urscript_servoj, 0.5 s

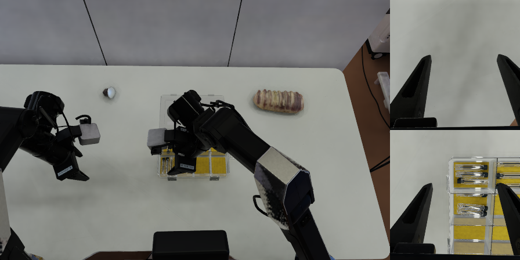R joints 44 131 -126 63 21 -41, 292 37 97, -2 49 -87, 100 0 -2, 68. L joints -5 104 -86 68 -17 59, 274 260 98, 0 -30 -95, -91 -40 13, 69. Camera 11 8 850, 43 -4 -90, -1 -100 4
servoj([0.7740, 2.2778, -2.2010, 1.1036, 0.3723, -0.7207]) # right
rq_move(75) # right
servoj([-0.0914, 1.8079, -1.5032, 1.1929, -0.3005, 1.0306]) # left
rq_move(73) # left

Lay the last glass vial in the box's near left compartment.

servoj([0.7448, 2.1747, -2.2118, 1.1607, 0.4178, -0.7294]) # right
rq_move(73) # right
rq_move(70) # left
